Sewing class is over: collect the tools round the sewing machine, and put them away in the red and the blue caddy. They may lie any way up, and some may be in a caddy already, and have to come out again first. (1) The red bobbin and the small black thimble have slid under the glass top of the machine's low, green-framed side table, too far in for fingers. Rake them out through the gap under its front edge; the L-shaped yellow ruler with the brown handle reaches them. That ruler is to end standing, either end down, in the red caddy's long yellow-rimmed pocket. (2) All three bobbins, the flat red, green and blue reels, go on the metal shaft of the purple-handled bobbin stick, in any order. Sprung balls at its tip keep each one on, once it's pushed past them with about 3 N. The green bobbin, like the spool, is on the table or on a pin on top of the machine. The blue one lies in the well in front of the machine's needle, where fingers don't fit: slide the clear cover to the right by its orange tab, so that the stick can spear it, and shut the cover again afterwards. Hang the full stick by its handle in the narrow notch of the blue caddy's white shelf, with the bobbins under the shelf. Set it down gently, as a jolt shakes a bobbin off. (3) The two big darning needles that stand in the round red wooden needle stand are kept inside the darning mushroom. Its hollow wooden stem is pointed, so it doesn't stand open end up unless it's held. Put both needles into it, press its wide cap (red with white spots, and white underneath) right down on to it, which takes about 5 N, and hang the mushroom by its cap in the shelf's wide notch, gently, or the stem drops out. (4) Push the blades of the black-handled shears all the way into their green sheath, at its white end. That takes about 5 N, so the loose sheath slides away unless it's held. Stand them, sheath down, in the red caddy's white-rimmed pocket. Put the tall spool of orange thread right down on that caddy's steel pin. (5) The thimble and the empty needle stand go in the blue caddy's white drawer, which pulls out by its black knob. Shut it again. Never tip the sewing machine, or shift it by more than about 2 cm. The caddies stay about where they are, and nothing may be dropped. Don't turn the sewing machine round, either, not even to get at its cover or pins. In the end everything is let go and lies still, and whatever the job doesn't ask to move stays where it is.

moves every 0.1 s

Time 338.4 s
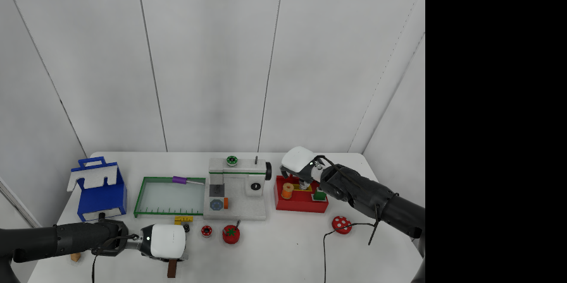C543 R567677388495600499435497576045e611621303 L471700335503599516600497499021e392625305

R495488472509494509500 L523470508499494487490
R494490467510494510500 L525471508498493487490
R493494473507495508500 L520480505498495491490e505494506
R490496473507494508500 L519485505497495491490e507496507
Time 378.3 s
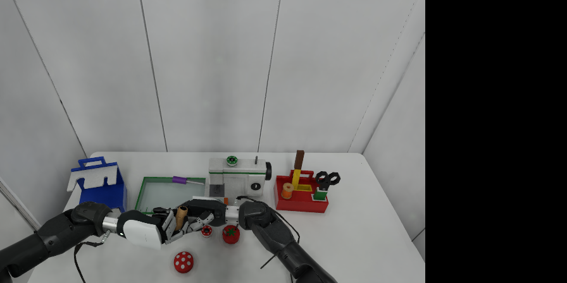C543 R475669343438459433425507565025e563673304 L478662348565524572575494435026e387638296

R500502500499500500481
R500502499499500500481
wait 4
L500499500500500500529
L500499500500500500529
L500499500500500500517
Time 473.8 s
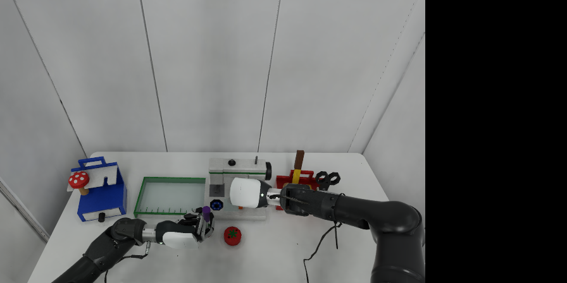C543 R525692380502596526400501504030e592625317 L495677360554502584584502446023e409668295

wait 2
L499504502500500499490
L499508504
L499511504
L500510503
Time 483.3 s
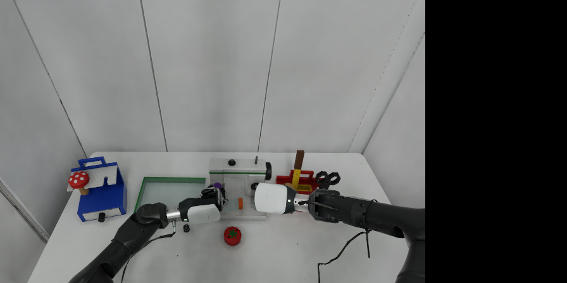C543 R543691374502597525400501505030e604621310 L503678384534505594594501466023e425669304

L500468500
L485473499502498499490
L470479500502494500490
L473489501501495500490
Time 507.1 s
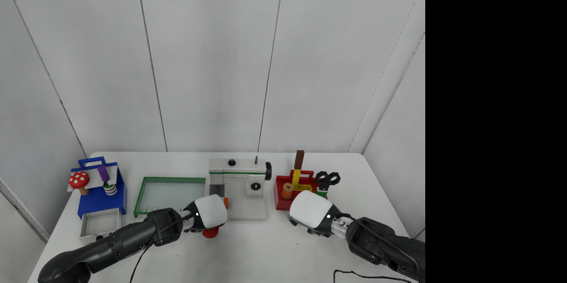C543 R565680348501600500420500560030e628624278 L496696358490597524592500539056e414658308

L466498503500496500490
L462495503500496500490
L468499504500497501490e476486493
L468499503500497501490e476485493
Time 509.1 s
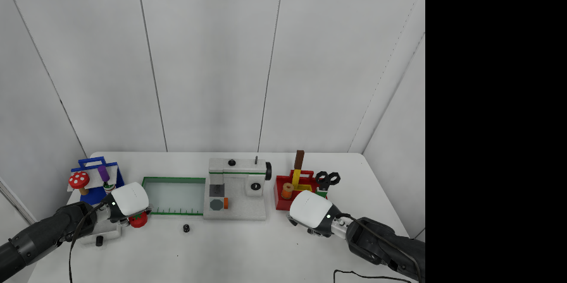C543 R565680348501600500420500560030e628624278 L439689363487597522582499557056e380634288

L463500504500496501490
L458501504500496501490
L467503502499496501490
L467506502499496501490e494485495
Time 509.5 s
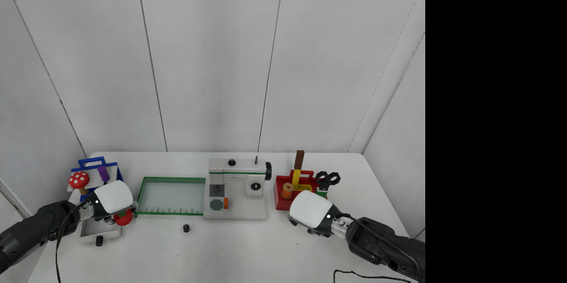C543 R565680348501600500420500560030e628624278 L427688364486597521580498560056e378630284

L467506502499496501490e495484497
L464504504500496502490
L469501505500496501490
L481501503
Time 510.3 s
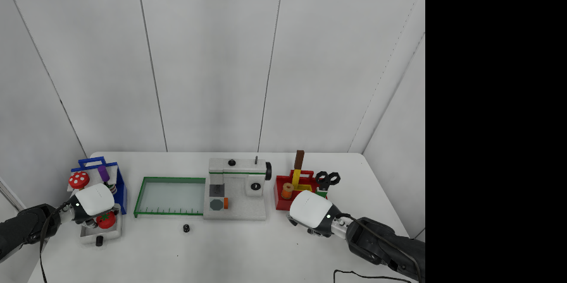C543 R565680348501600500420500560030e628624278 L412692365484597519577501564056e376624284

L489498504
L491499503
L490502501499499500490
L490503500e501492503
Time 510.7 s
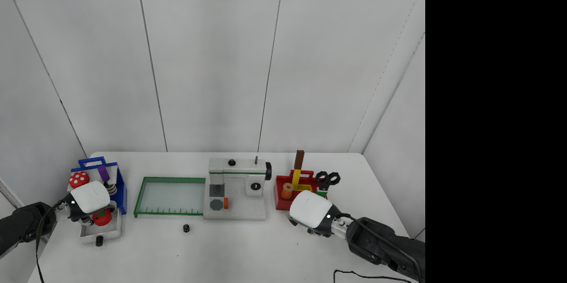C543 R565680348501600500420500560030e628624278 L409691366484597519576499565056e376623284

L492503500e501490504
L495500501
L497497503
L499497503
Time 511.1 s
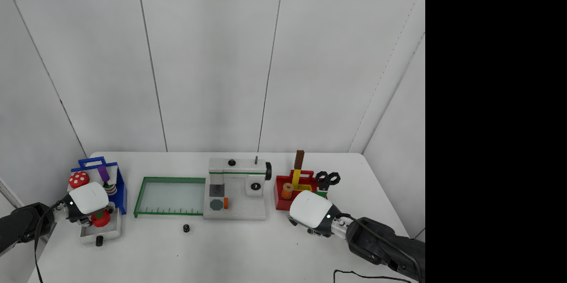C543 R565680348501600500420500560030e628624278 L408692366484597519576500565056e377621285

L498500500
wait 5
L500509500502500500490
L501516501
L501518498
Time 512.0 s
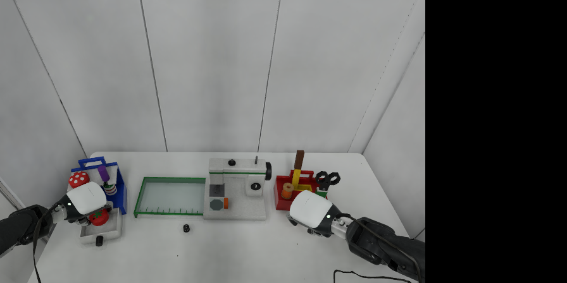C543 R565680348501600500420500560030e628624278 L406693367484596522575498566056e377622285

L503517497
L504515498
L502514499e504501507
L502513498e504499507
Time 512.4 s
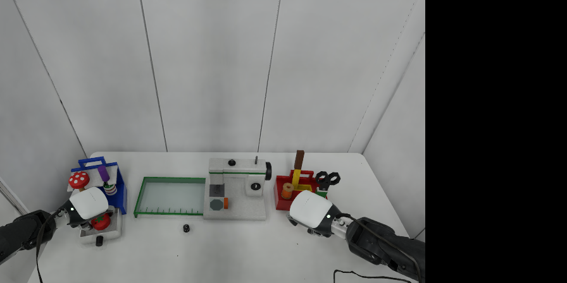C543 R565680348501600500420500560030e628624278 L406699365483596520575499566056e377624286

L502508499
L504504503
L503506502
L503509500
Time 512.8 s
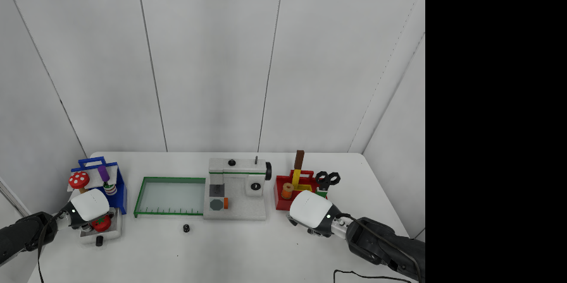C543 R565680348501600500420500560030e628624278 L406700366483596521575499566056e378624287

L503508499
L503505499e502498504
L502503499e502496504
L502501500
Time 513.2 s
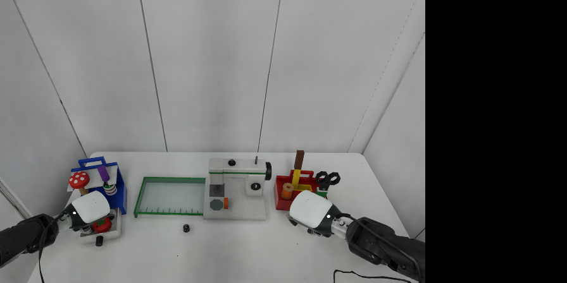C543 R565680348501600500420500560030e628624278 L406702366483596521576499566056e379624288

L502499502
L503500501
L502501499
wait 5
L500502500
L500502500
L500502500501500500518
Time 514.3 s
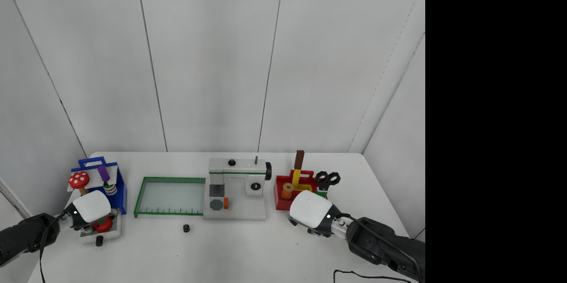C543 R565680348501600500420500560031e628624278 L407702366483596521576499565056e379624288

L500502500501500500518
L500501499500500500512
L500502498499500500505
L500502499
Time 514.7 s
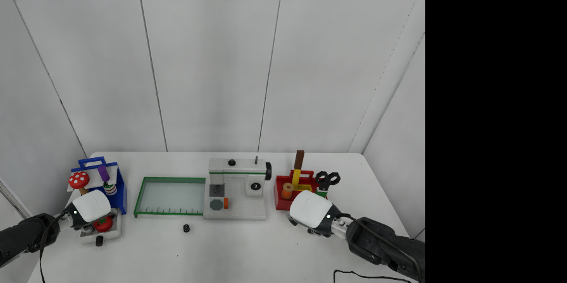C543 R565680348501600500420500560031e628624278 L407702367483596522576498566060e379624288

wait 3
L500486499
L500471499
L510464500499501499500
L514461503500502499500
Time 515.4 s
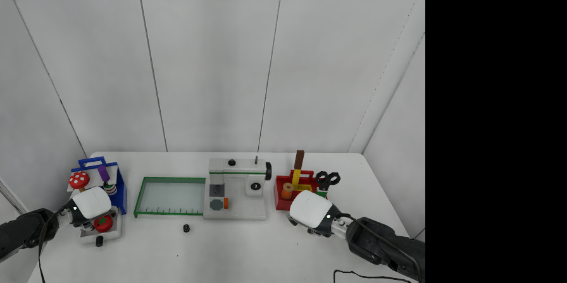C543 R565680348501600500420500560031e628624278 L410695365484597519576500565060e378620288

L526473503500503499500
L535484503499504498500e506488511
L540491502498504498500e509492515
L530493503499504499500
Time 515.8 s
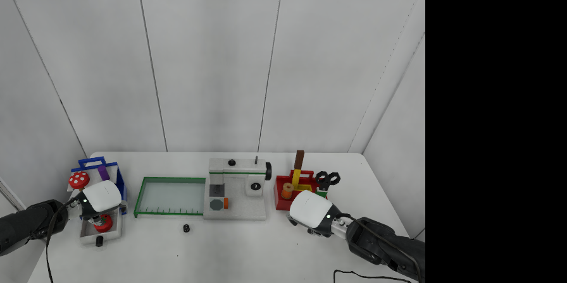C543 R565680348501600500420500560031e628624278 L420690366487598517578500562060e379616290

L533495502499504498481
L535498501497504498481
L541499500497505498492
L532498500498504498500
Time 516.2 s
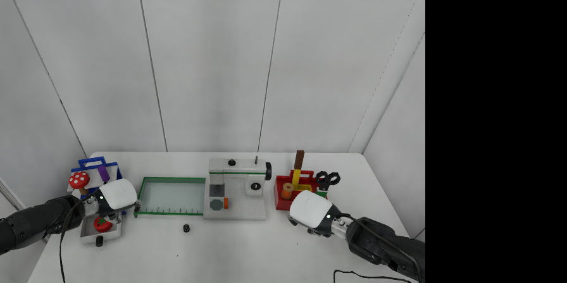C543 R565680348501600500420500560031e628624278 L432690366490598514581500559048e383617295

L532500500498504498500
L535502500497503498500
L540503500497504497500
L532501499498504498500
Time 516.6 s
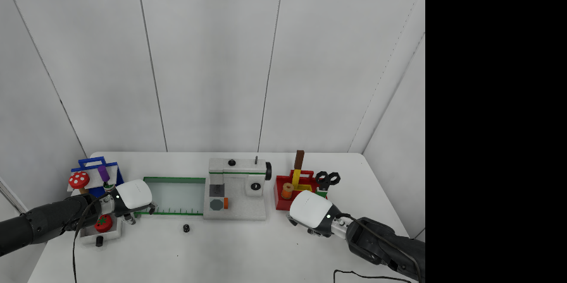C543 R565680348501600500420500560031e628624278 L444691365493599510583501556048e387619300

L531502500498504498500
L535504501497503498500
L541506501497504498500
L530504501498503498500
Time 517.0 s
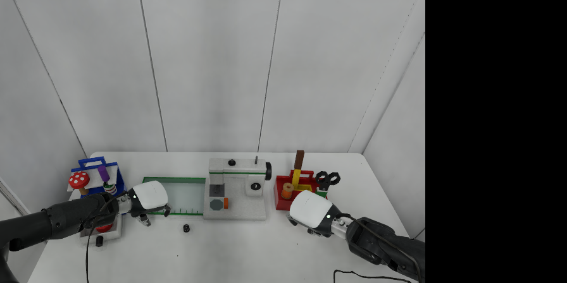C543 R565680348501600500420500560031e628624278 L456694365495600506586501552048e392622306

L529505501498503498500
L530507501498503498500
L531508502498503498500
L530507500498503498500
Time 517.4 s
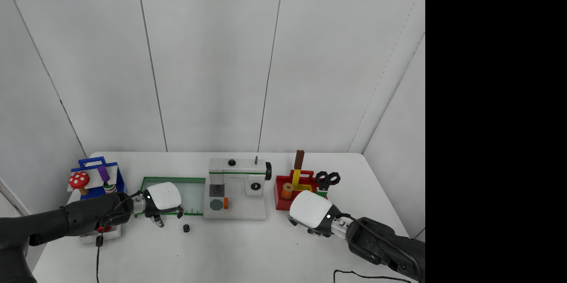C543 R565680348501600500420500560031e628624278 L466696365498600504587500549048e398625310

L519504500
L514503500499501500500e511500508
L512504500499501500500e510499508
L512503501499502500500
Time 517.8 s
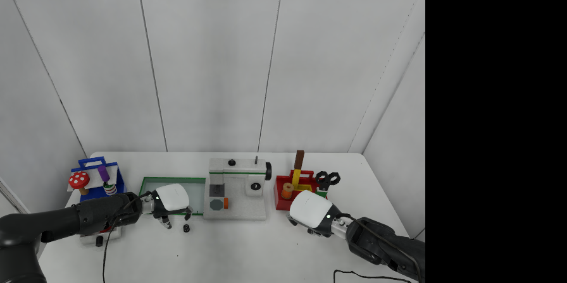C543 R565680348501600500420500560031e628624278 L471698365498600502588501547048e401626313

L512502500
L510502501499501499500
L509502500
L508503500
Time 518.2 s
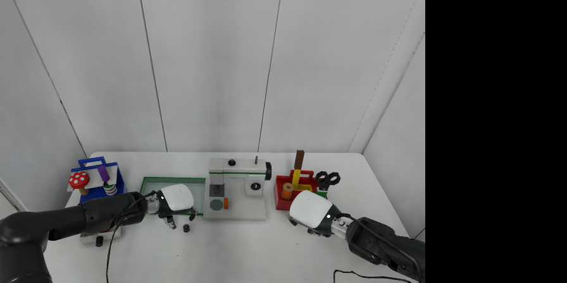C543 R565680348501600500420500560031e628624278 L475699365499600501589500546048e404627315

L508503499499501499500
L506502500
L503501500
hold
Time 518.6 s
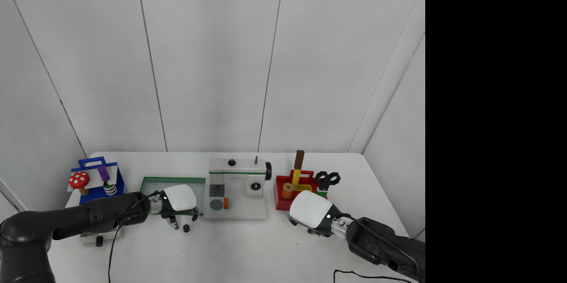C543 R565680348501600500420500560031e628624278 L477700365500600500589500546048e405628315

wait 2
L501508500
L501516499
L501522498
L500524497
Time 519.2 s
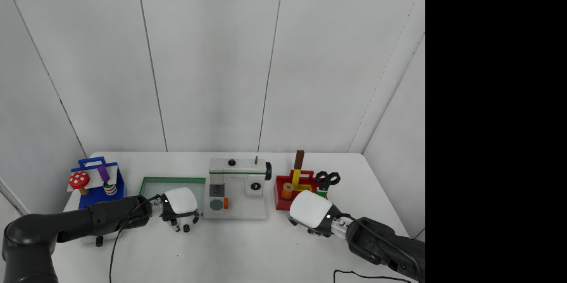C543 R565680348501600500420500560031e628624278 L477705365501600500589499546048e406631316

L500516498
L500508498500501500460
L500502500501501500460
L499500501500500500486
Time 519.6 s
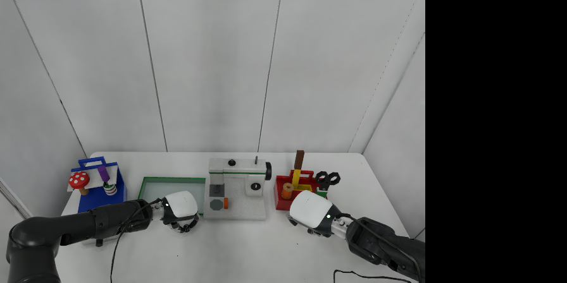C543 R565680348501600500420500560031e628624278 L477708364501600500589499545019e407633315

L499500501500500500486
L499500501500500500486
L498493502
L498485503501499501490
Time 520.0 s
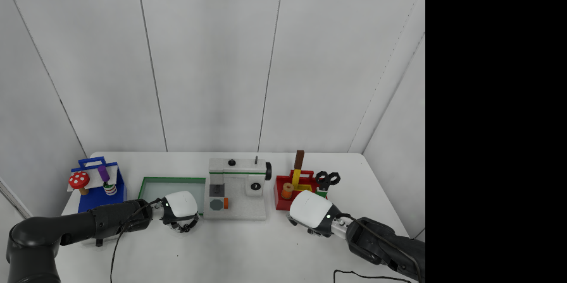C543 R565680348501600500420500560031e628624278 L477707364500600500589500545019e407632316

L498481503
L499479502
L498486503
L499491503
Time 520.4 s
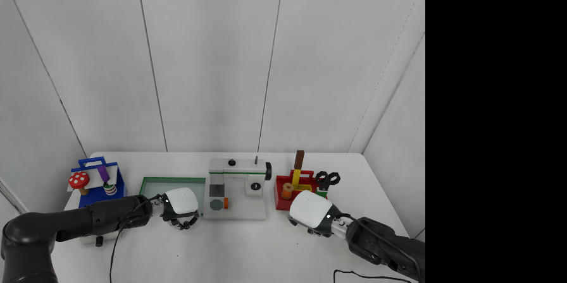C543 R565680348501600500420500560031e628624278 L478702364500600501589500545019e406629316

L499496502
L499497501
L499498501
L499498501
L499498501
L499498501
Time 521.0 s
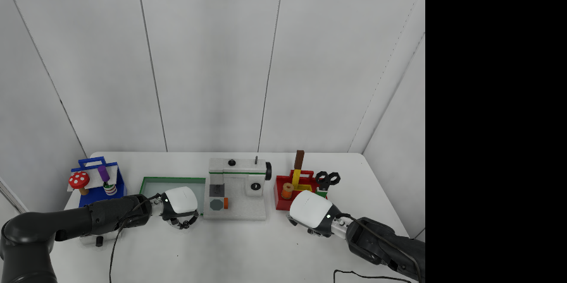C543 R565680348501600500420500560031e628624278 L477702364500600501589500545019e406629316

hold
hold
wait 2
L486497499499495500490
L472494499499491500490
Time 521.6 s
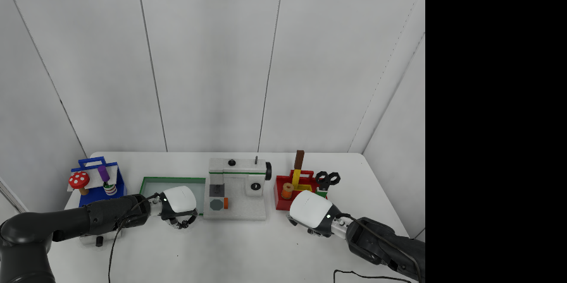C543 R565680348501600500420500560031e628624278 L475700364500600500588500548019e404628314

L461491500500488500490
L457492500500487500490
L457492499500487501490
L457493499500486501490
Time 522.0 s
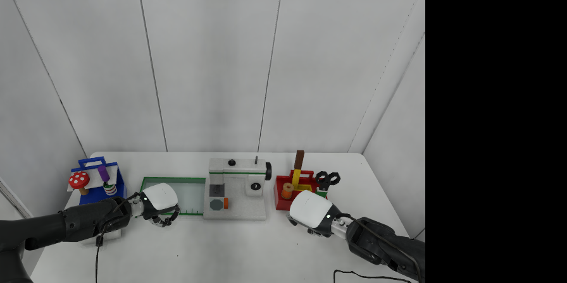C543 R565680348501600500420500560031e628624278 L461696365500600501578499562019e395624308

L457493499500486500490
L457493499500487500490
L457495499500487501490
L457495500500486500490
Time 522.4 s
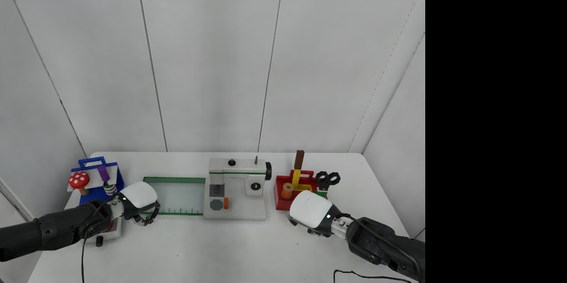C543 R565680348501600500420500560031e628624278 L446694365501600501566499575019e387621300

L458495499500487500490e481500476
L458497499500487500490e482501476
L457500497500486500490
L456503496499486501490
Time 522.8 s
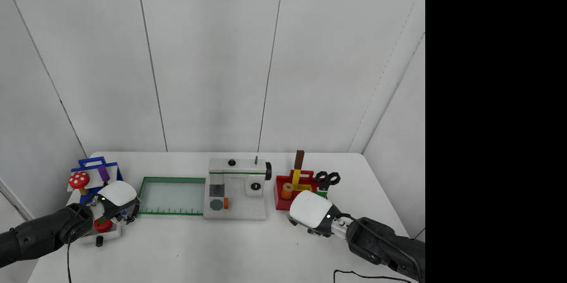C543 R565680348501600500420500560031e628624278 L431692365501600501552499586019e381621292

L471502497499492501490
L473500499500492501490
L467500501500489500490
L460501500500487500490
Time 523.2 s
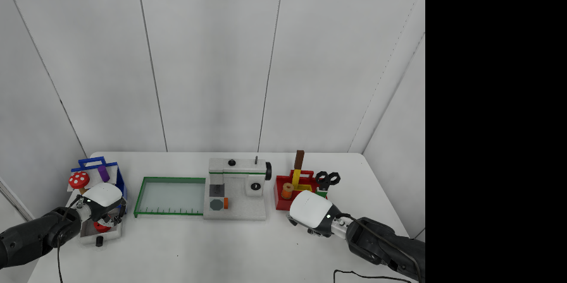C543 R565680348501600500420500560031e628624278 L421692364501600500541499591019e378619288

L468502500501491501490
L468503500501491501490e493504487
L468503500500490501490e494505487
L467506498499489501490
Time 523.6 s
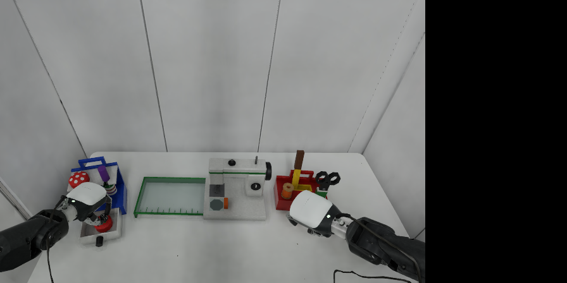C543 R565680348501600500420500560031e628624278 L410691365501600502529498596019e376620284

L470508496499491501490
L482505497499495501490
L485503499500496500490
L486502500500495500490
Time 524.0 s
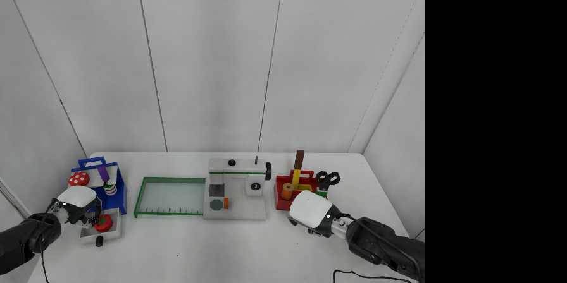C543 R565680348501600500420500560031e628624278 L403693364500600501522499598019e375620281

L485502500500495501490
L488502500500496501490
L490502500500497500490
L490502500500497500490
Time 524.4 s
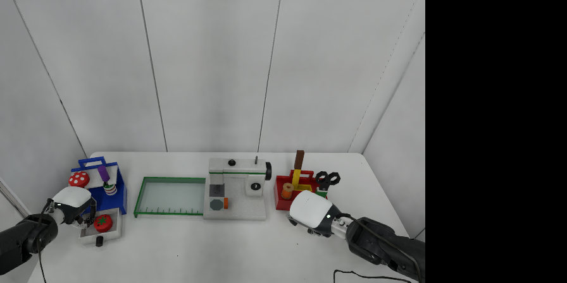C543 R565680348501600500420500560031e628624278 L399693364500600500517500599019e375620281

L489502500
L490502500501497500490
L493501500
L496501499
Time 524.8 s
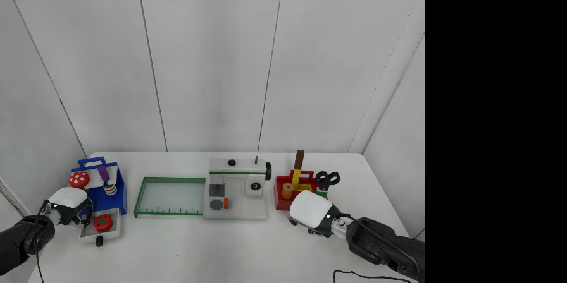C543 R565680348501600500420500560031e628624278 L397694364500600501515499599019e374620280

L498501500
hold
hold
hold
L500508499
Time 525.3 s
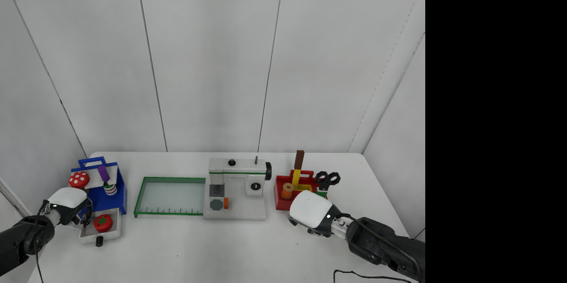C543 R565680348501600500420500560031e628624278 L396694364500600501514499599019e374620280

L501514499
L501515498
L503515497
L504513498499501500490
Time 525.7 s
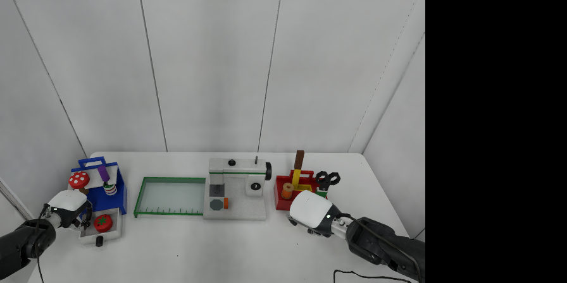C543 R565680348501600500420500560031e628624278 L396697364501600502513498599019e374622280

L503512498
L502511499
L502509499
L502509498
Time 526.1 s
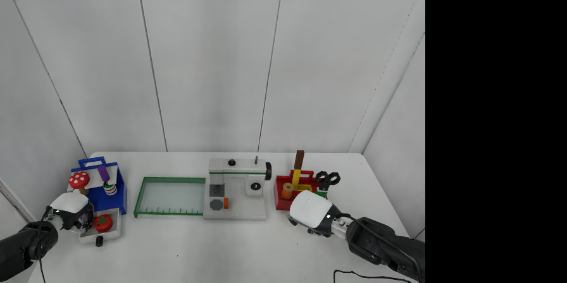C543 R565680348501600500420500560031e628624278 L396700364501600502513498599019e375624281

L502510499
L501509498
L501507498
L501504499
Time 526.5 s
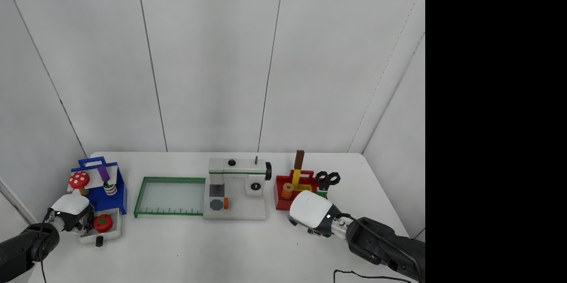C543 R565680348501600500420500560031e628624278 L396702364500600502513498599019e375625281

L501503499
L502502499
L501502499
L501502499
hold
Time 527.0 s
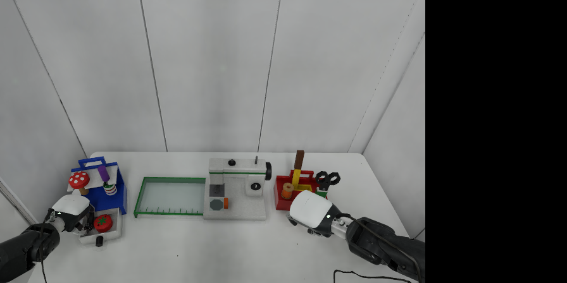C543 R565680348501600500420500560031e628624278 L396702363500600501513499599019e375626281

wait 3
L500501500
L500502500
L500502500500501500517
L501501500500501500517
L500500500500500500512
